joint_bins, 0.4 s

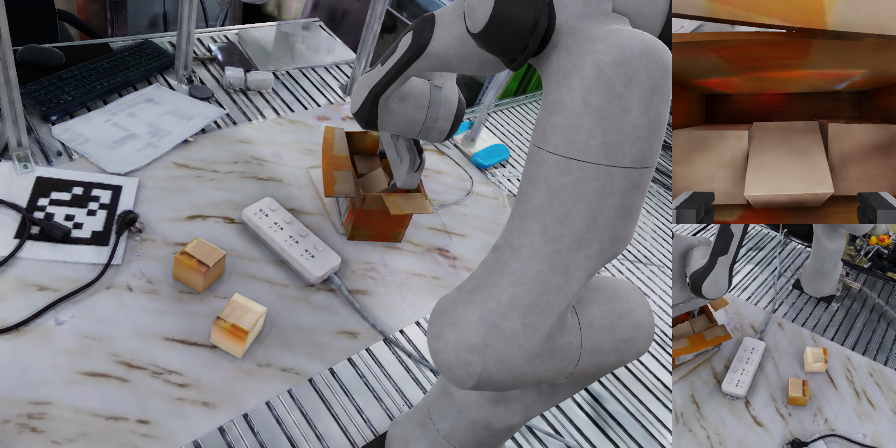R joints -19 25 -10 -129 10 154 -57, 474 -271 113, 3 -1 -100, 91 -42 3, 78. Camera -90 470 815, 47 -54 -69, -56 -79 24

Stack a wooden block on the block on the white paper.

127 132 129 129 130 131 127 254
